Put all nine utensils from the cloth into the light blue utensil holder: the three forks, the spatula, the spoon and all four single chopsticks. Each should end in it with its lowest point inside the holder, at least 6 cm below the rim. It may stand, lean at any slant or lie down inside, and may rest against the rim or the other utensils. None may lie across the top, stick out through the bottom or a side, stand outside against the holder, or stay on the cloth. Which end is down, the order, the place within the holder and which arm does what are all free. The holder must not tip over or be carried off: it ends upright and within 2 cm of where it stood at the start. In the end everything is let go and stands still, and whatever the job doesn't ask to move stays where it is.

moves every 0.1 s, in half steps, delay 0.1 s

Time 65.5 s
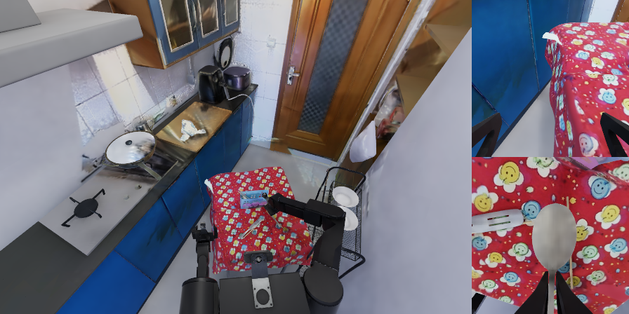C546 R556791406497600502585501552008e614710363 L453791389492539592600500509099e450785268

R508506488
R508506488
R506504492
R505502496
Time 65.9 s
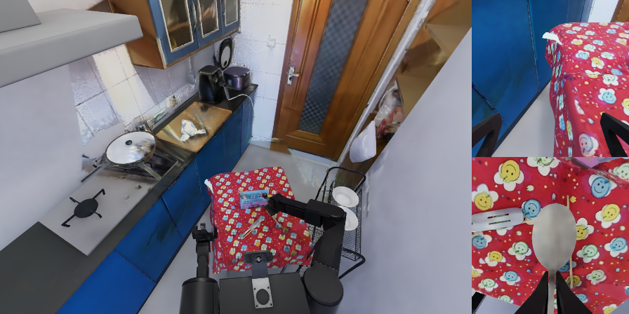C546 R556790406497600502585501552008e614710363 L453791389492539592600500509099e450785268

R502502496
R502502496
R502502496
hold
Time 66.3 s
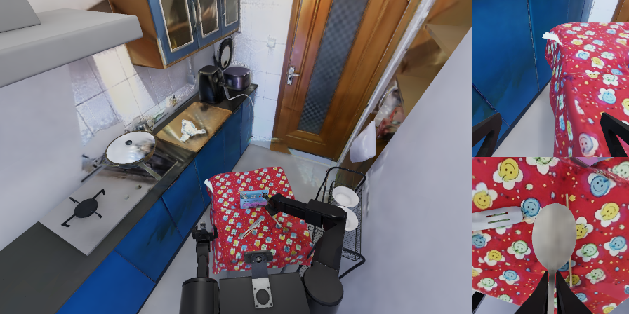C546 R556791405497600502585501553007e615710362 L453791389492539592600500509099e450785268

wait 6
R488490510508498506493
R477478519518494514493
R466464527524490519493
R460456529526490520493
R458454530528490521493
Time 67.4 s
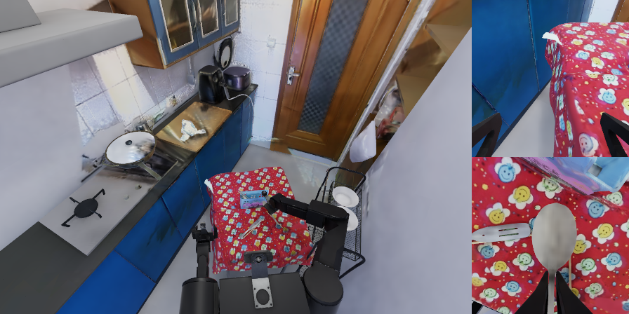C546 R551785411486597518582502557007e617710361 L453791389492539592600500509099e450785268

R455454531529488522493
R458454530528488521493
R460458529527488518493
R459458531528490519493
